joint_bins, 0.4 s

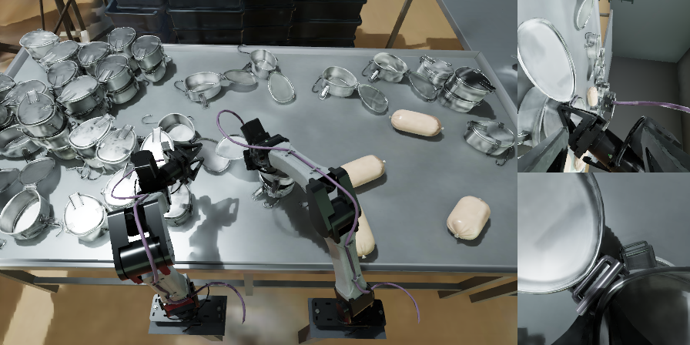R joints 32 126 102 -38 9 14, 466 41 120, 47 11 -87, 28 -96 2, 8. L joints 20 94 41 37 59 -81, 414 219 223, 76 -64 -15, 17 -3 99, 53. Camera -125 39 969, 54 0 -84, 2 -100 2

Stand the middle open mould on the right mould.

129 131 125 128 121 124 139 128 128 128 128 128 128 155
